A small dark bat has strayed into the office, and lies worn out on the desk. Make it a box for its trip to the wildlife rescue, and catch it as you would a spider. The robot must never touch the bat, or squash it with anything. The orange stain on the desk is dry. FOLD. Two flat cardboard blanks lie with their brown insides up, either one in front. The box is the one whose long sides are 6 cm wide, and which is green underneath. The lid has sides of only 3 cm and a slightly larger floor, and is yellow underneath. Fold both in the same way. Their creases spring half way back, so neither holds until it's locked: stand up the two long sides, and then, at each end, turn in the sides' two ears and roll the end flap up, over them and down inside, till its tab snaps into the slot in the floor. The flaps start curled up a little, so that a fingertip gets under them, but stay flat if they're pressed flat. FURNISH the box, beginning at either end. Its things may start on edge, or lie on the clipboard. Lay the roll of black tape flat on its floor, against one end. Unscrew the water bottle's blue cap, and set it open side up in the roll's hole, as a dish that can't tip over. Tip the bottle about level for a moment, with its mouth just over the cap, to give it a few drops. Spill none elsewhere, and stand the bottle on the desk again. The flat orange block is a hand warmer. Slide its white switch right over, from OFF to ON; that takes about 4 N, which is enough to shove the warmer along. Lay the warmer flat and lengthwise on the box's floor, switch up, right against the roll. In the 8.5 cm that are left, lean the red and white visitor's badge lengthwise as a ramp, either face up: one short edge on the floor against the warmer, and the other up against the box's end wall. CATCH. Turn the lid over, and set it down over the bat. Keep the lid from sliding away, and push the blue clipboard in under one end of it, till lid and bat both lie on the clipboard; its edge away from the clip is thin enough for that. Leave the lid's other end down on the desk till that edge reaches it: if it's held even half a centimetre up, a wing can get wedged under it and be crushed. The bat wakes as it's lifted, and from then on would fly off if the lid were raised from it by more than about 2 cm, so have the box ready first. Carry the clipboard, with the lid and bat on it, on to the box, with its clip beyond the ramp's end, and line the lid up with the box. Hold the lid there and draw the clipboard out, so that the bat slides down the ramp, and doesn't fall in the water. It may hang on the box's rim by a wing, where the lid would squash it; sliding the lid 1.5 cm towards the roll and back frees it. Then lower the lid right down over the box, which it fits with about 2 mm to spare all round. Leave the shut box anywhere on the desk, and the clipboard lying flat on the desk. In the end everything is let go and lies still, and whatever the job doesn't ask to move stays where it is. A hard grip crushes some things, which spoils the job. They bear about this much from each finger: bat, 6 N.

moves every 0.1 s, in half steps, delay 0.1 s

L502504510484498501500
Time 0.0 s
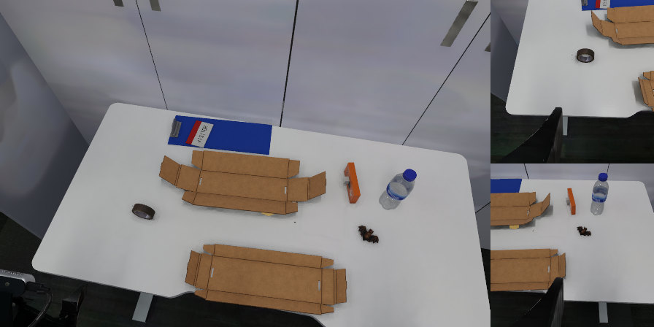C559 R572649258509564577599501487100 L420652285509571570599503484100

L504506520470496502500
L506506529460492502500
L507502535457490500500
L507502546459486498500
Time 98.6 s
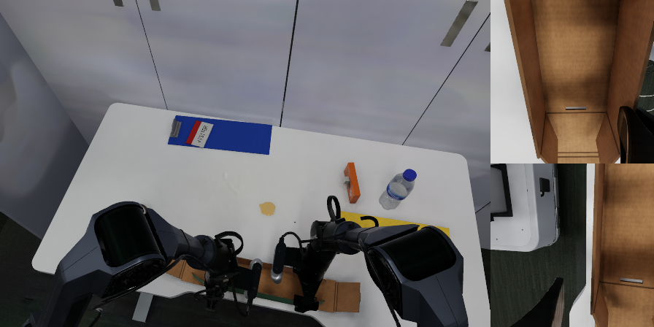C559 R534724296488596475518527594099 L484726301486599502479499402002

hold
hold
hold
R500508502510500498500 L498502500500498500508
R501516504520500496500
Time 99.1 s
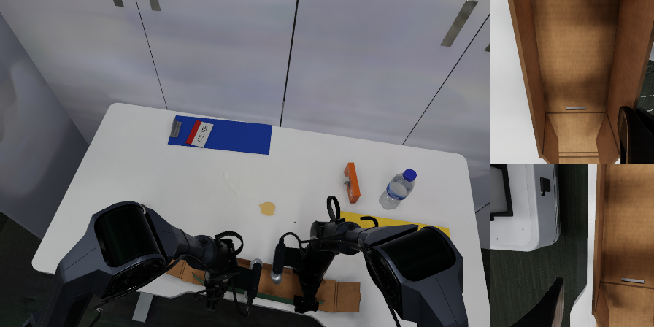C559 R534724296489596475518527595099 L484726301486599502479499402002

R502522510528502495500
R503524516533502494500
R502524520535502493500
R502522522536502495500
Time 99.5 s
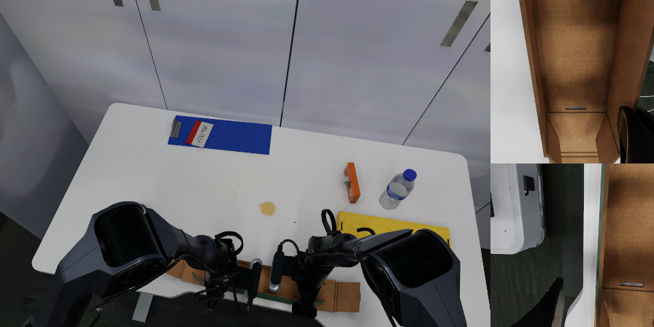C559 R534728295491599488518514597099 L484726301486599502480499402003

R503526526526502497500
R505532528516502499500
R506538529508502499500
R506538533
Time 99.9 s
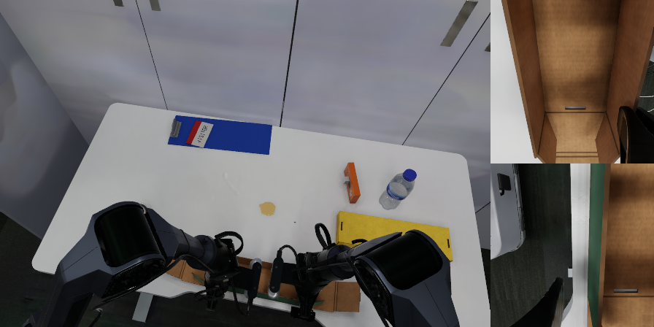C559 R534732297494600499519502598099 L484726301486599502480499402003

R506536529
R505532526
R503520524506502501495
R503510526509502502495
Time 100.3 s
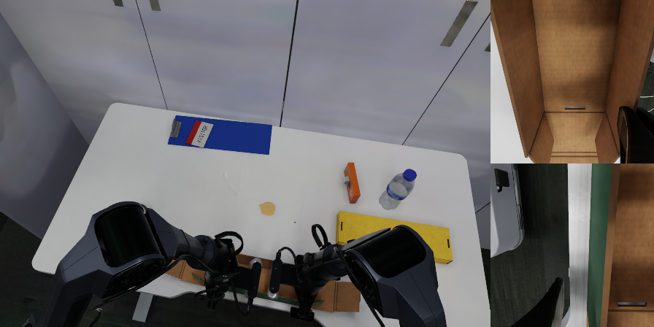C559 R535737297494600497518504598099 L484726301485599502481499402003

R503506526507502503495
R502504522506502501495
R504504522506502501495
R504504520506502501495
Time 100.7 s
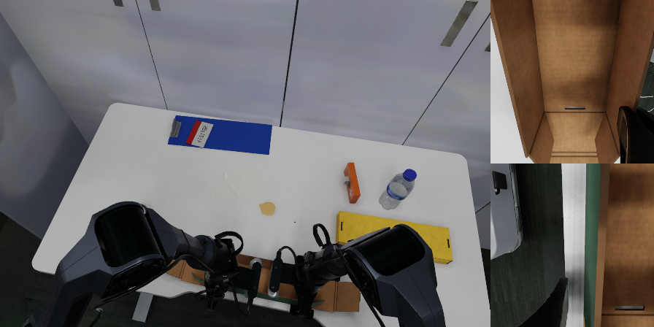C559 R535738298494600498519503598092 L484726301485599502481499402003

R503504518504500499495
R501502514504500499495
R500500508502500500495
R499498506502500502495
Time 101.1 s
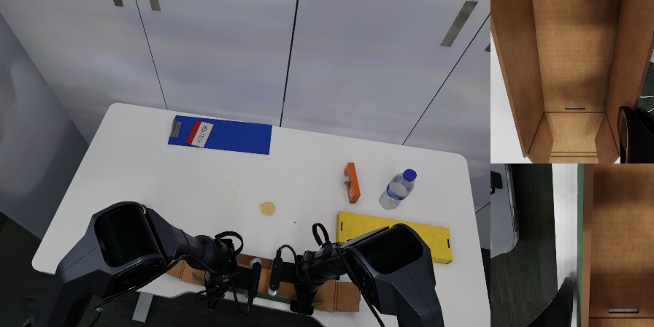C559 R535739299494600500519502598085 L484726301485599502481499402003

R499498504502500502495
R500498502502500500495
R500498500500502500495
R500498500500502500495
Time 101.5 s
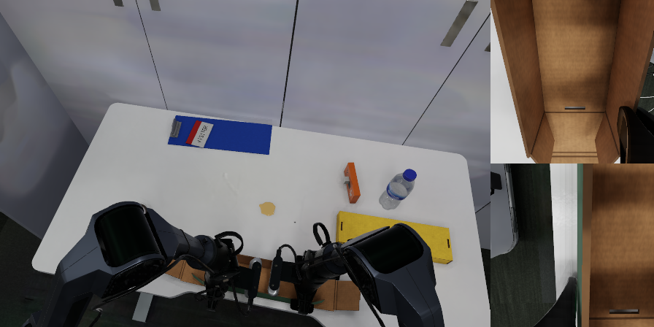C559 R535739300494600500518501598080 L484726301485599502482499402003

R500498500500500500495
R500498500500500500508
L498500500500504500526
L498500500500504500526
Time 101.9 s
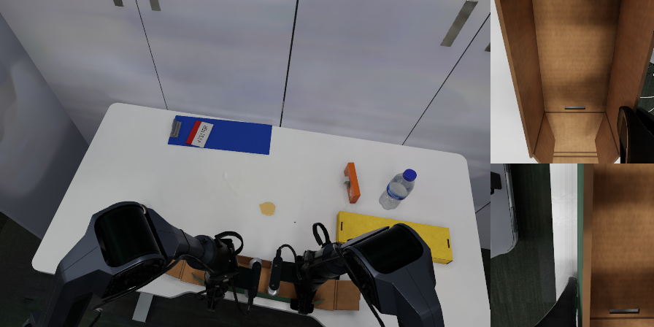C559 R535739300494600500518501598080 L483726301485599501482499402009

L501496504500506500513
L505492507502508498500
L505492505502506498500
L505492505502506498500
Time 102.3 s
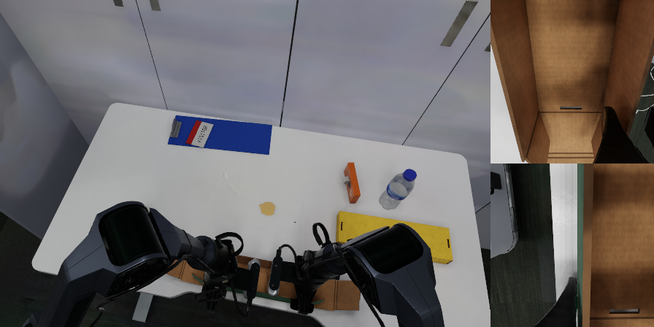C559 R535739300494600500518501598080 L482727300484599500483498402028

L505492505
L505492505
L494468511501502496513
L483442517501500494513
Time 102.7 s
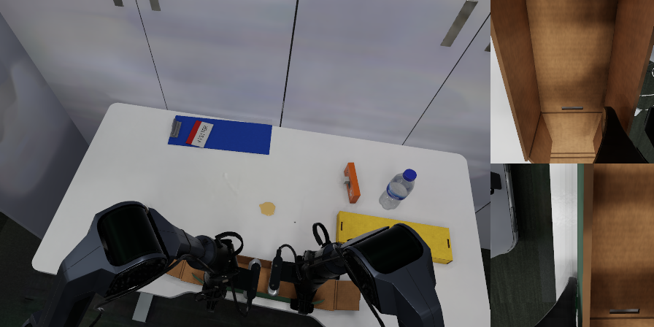C559 R535739300494600500519501598080 L483726300485599501481498402031

L481446516499500496506
L465466521497498496520
L452484527495498497520
L463494517497498496509
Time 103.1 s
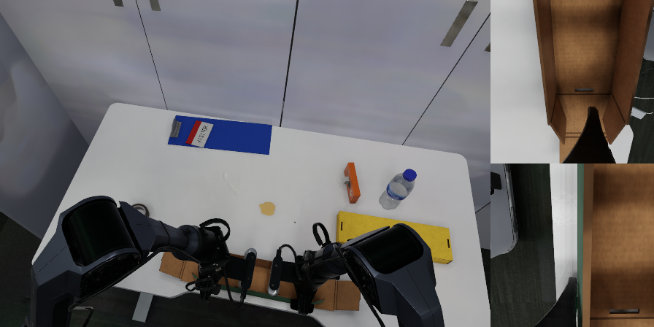C559 R535739300494600500519501598080 L480718305489599502480500402055

L467496520497498494521
L474496521499498492520
L472496524499500492509
L480496514
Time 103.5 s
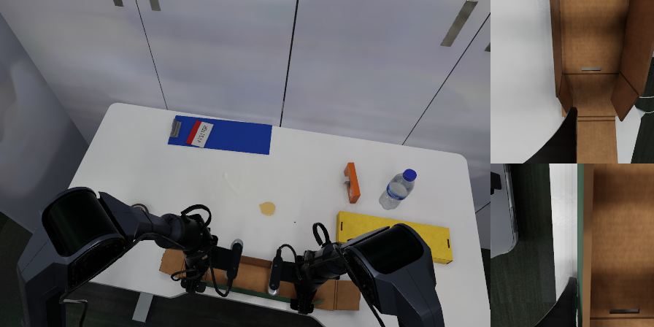C559 R535738300494600500519501598080 L474717309492600500481499402079

L486498511499500496521
L487498509499498496521
L486498511499498496509
L485498509
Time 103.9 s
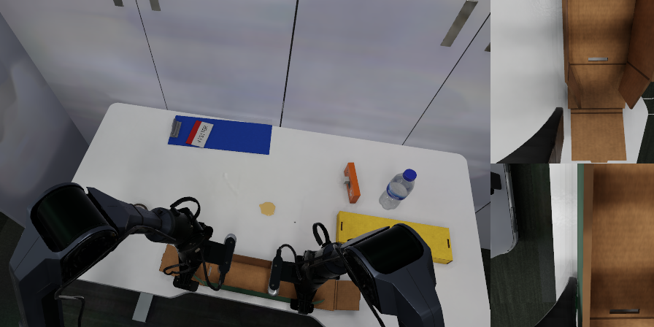C559 R535738300494600500519501598080 L471717311494600500480499402099

L487498509499498496500
L487498509
L487498509
L493500505
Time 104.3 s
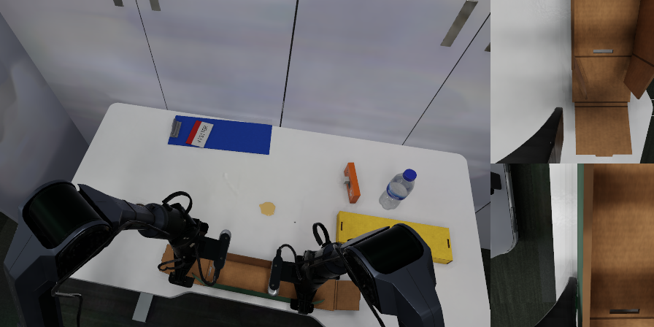C559 R535738300494600500519501598080 L469716313496600500481499402099

hold
hold
hold
hold
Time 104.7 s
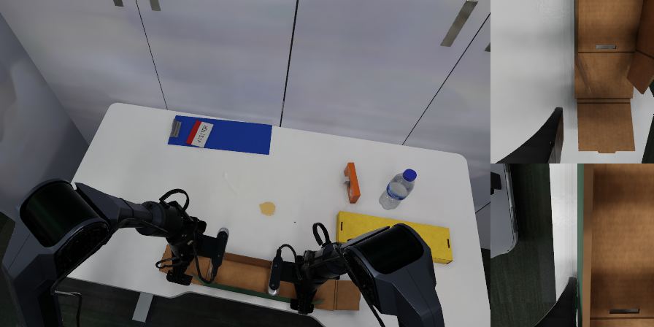C559 R535738300494600500519501598080 L468716314496600500481499402099

hold
hold
hold
hold
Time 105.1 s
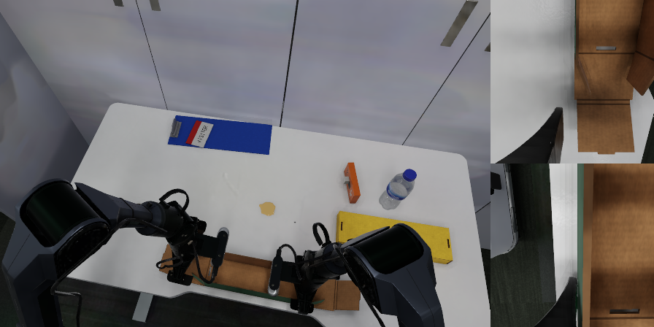C559 R535738300494600500519501598080 L468716314496600500481499402099

L500528498498500498500
L500556498
L499578496498502500500
L497586494
L497558496500502502481
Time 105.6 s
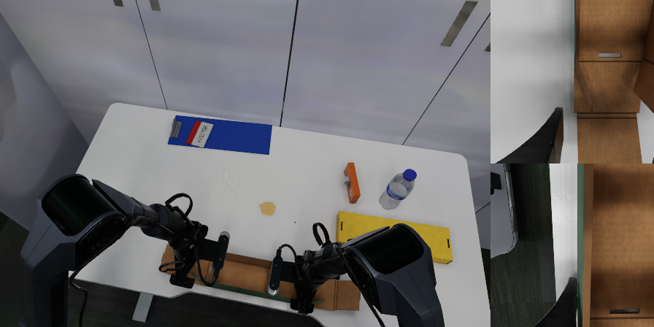C559 R535738300494600500519501598080 L468724313497600499481498402099

L500530500500502500481
L502512502500500500471
L502508500500500500479
L506508499498500502475
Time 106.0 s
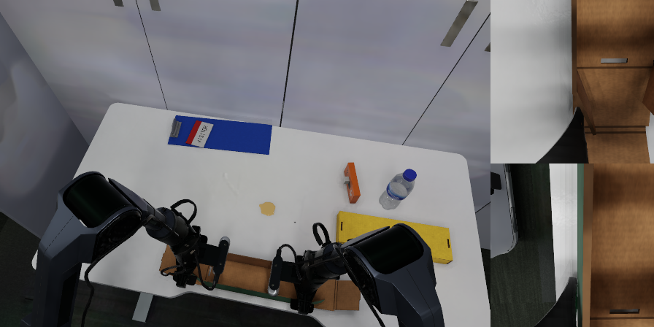C559 R535738300494600500518501598080 L468729313498600499480499402065

L510506498498500502483
L514506497498500502487
L520506496500500500494
L522506496500500500491
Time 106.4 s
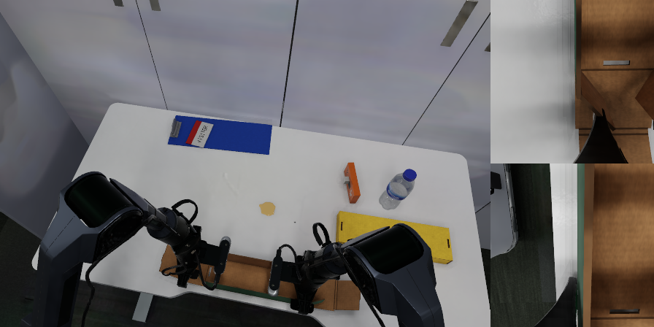C559 R535738300494600500518501598080 L469729313498600499480499402041

L524504496500500500494
L520504498
L514504499
L510460500
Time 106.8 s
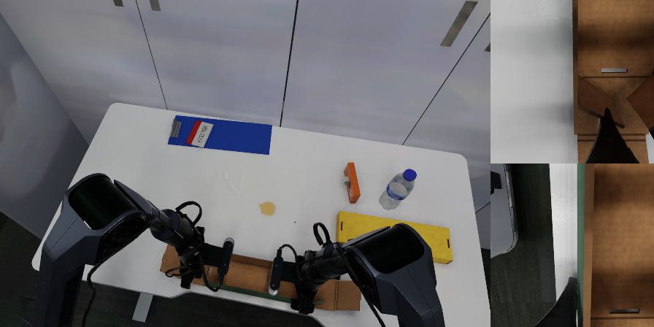C559 R535739300494600500519501598079 L471729313498600500480499402034

L510414498
L508424499498456500491
L506458497496412501491
L501488496496378501487
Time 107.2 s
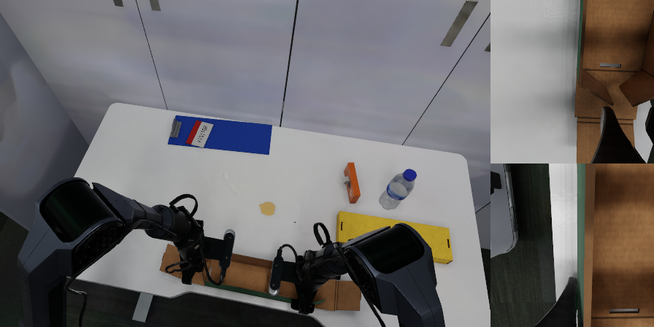C559 R535739300494600500519501598079 L472720313498600500492500400028

L504494497496366501491
L506496501498362498489
L504496501498362498492
L506496501498362498487
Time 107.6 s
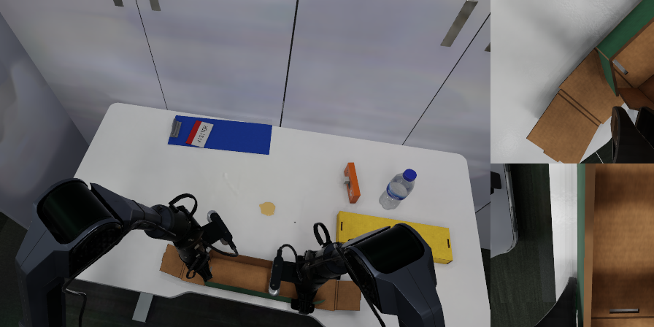C559 R535739300494600500519501598079 L471719314499600497562498422011

L506496501498362498491
L476494504489408494500
L449494510479454486500
L449496508481488485500
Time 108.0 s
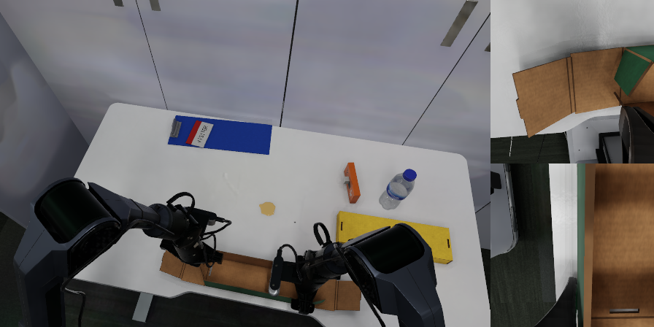C559 R535739300494600500519501598079 L469719314504600494597495476000

L442496507478500482500
L434496504476506480500
L443496501479506484500
L441502501480506479500
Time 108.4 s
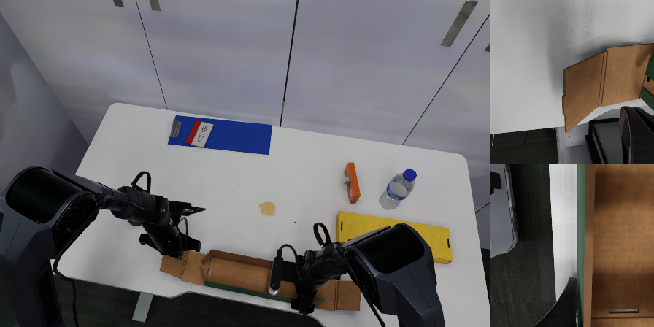C559 R535739300494600500519501598079 L458719317514598483597483481000

L437510500477506476500
L447512498479506477500
L453530499485506472500
L456544504490506467500
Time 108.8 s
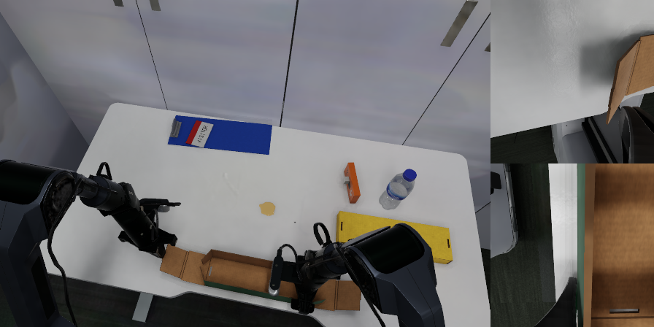C559 R535738300494600500519501598079 L448720318525593474594470483000

L466540504492506471500
L489552504494504469500
L508566500491504465500
L514556497492504471500
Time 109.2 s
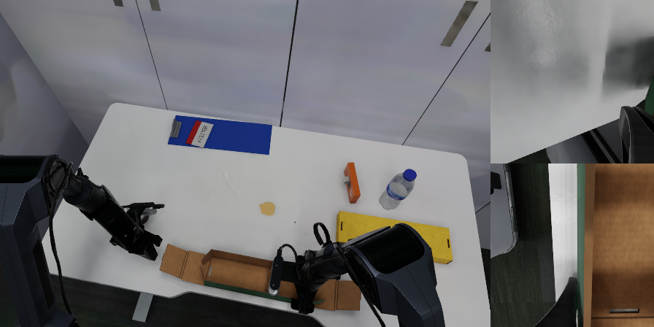C559 R535738300494600500519501598079 L442728318539587470588455484000

L537528493495502474514
L559504491496502476506
L567472489496504478506
L565448488495504483500
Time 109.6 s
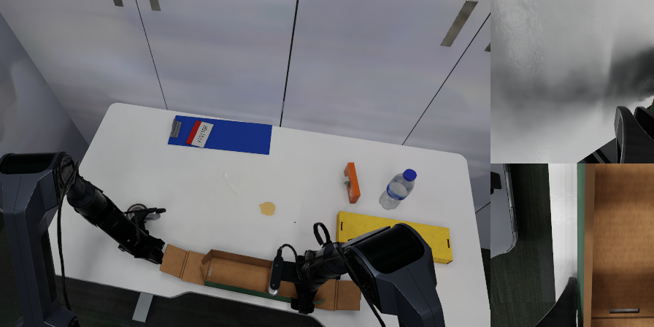C559 R535738300494600500519501598079 L447733318550581468582444485007

L566438485495502483520
L572436482494502481517
L575458478492500479527
L575478478492502477520
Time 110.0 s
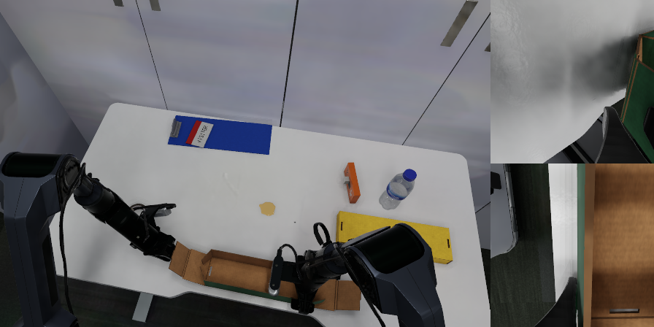C559 R535738300494600500519501598079 L456725317555577467577438484032

L577502479493502483505
L581518476494502489500
L571516476498502509500
L554510484503502526500
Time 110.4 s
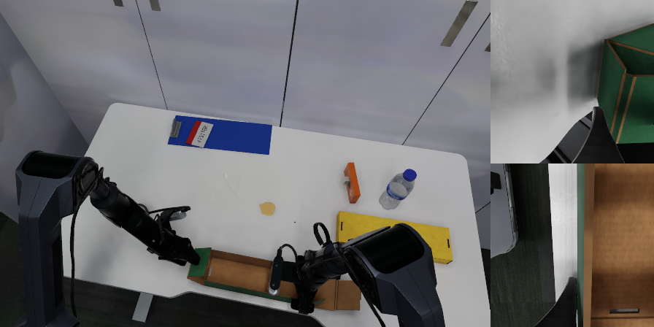C559 R535738300494600500519501598079 L468725314560572466573433486043

L539506491505500540500
L529504494507498546500
L524506496507498548495
L522510498509500547495
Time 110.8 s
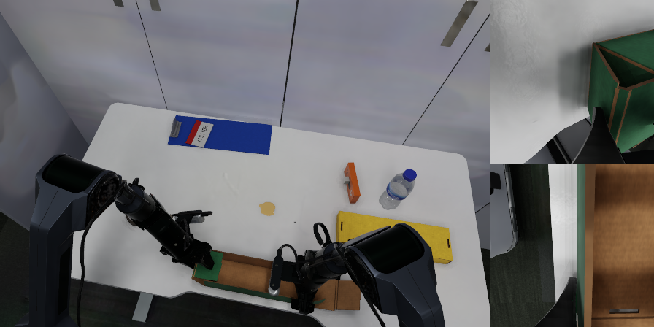C559 R535738300494600500519501598079 L475726312544584468585450484042

L518512499509500547495
L518516501509500547500
L513524502509500547491
L507528503511500545492
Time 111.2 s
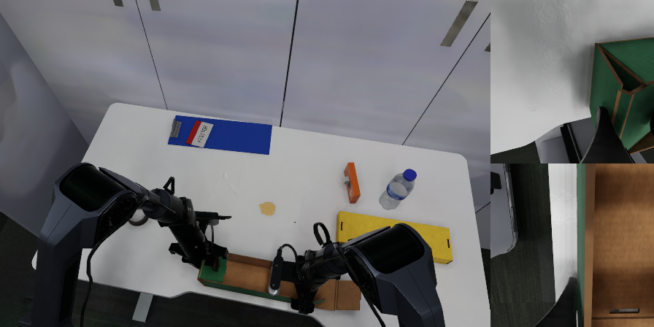C559 R535738300494600500519501598079 L478727312520594472595474482035

L500524502508500531500
L494522501504500522483
L492520500501500516484
L492522500499500515492
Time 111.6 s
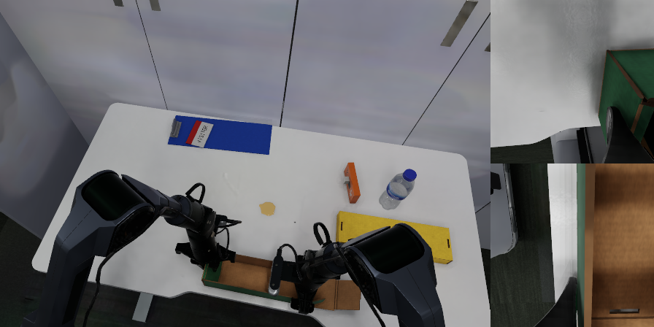C559 R535738300494600500519501598079 L477730313504597477598491481018

L494520499500500512500
L494518499500502510500
L495514497500502508500
L495512497499502506500
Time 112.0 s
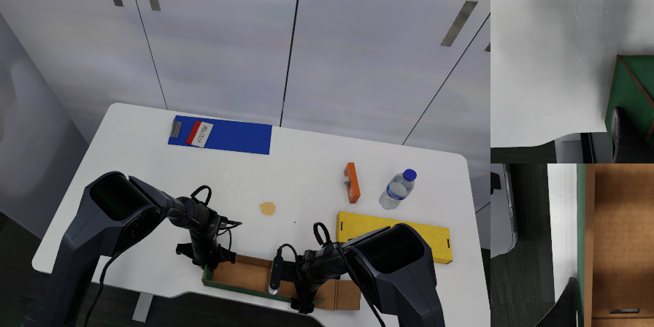C559 R535738300494600500519501598079 L477732313500597478598496482013

L495508497
L495508497
L495508497
L495508497
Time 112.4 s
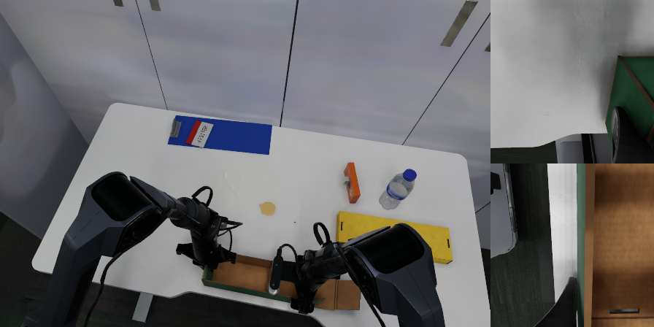C559 R535738300494600500519501598079 L477732313499598478598496482013

L495506497
L497504496
L497502494
L497502496
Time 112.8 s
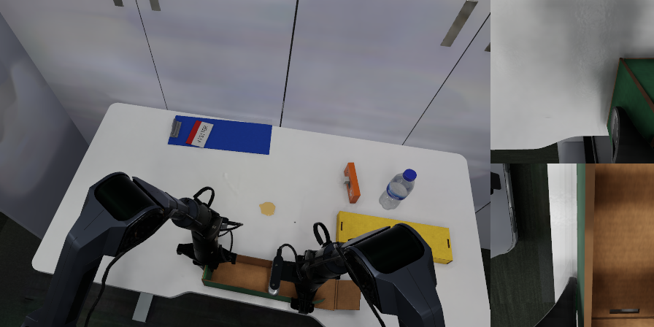C559 R535738300494600500519501598079 L477733313498598478598497481013

L497502496
L497500496
L497500496
hold
L498500498498500500487
L498500498498500500487
L500500500500500500493
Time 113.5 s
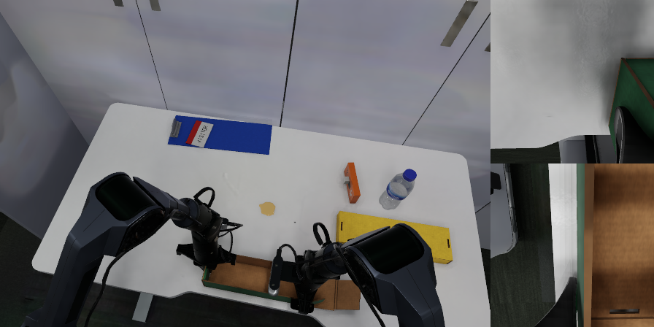C559 R535738300494600500518501598079 L476733313497597477598498481008

L500500500500500500493
L500500500500500500493
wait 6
R500502500500500500517
R500502500500500500517
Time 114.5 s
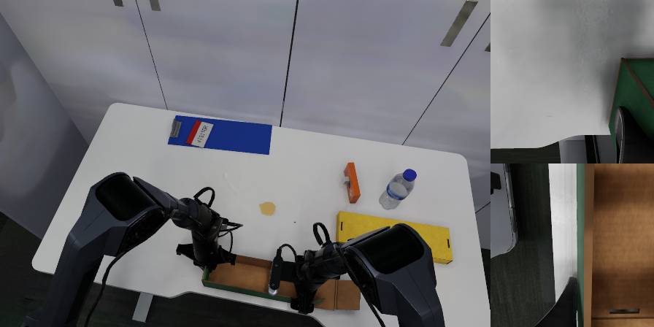C559 R535738300494600500518501598083 L476733313497597477598498481008

R500500500500500500509
hold
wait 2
R500456500
R502408500
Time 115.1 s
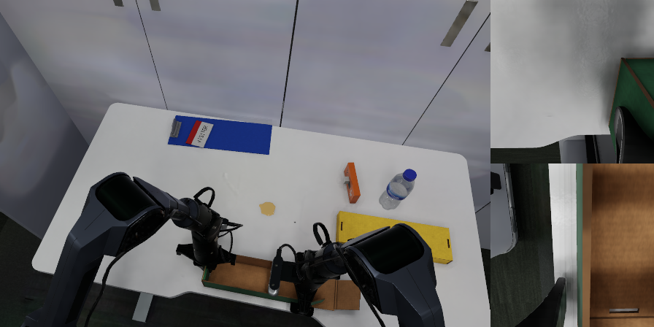C559 R535738300493600500519501598096 L476733313497597477598498481008

R531420492499500494500
R564456482496500489500
R565490478493500487500
R569510477493500487500
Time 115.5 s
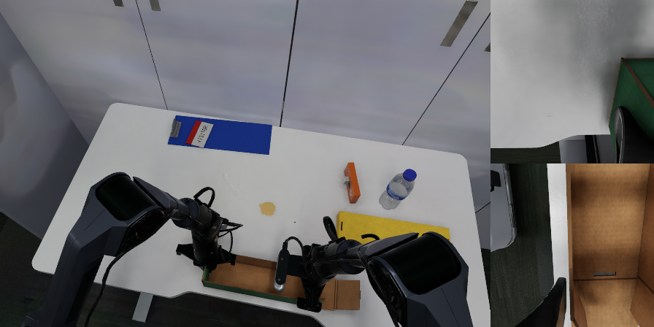C559 R539727300496600501519499598096 L476733313497597477598498481008

R570520481495500487500
R550516486499500492484
R527510493499500496484
R508506499500498498472
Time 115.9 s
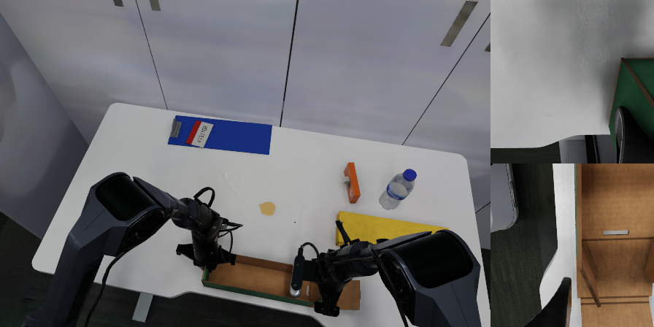C559 R549728297502600498520501598084 L476733313497597477598498481008

R502504498500498500480
R496504499500498500475
R490504500500498500483
R486504501500500500486
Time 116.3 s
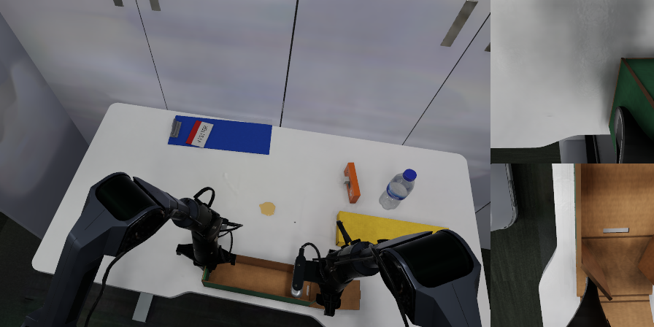C559 R549729297502600499520501598049 L476733313497597477598498481008

R482504503500500500493
R478502504500500500491
R477502506500498500494
R483500505
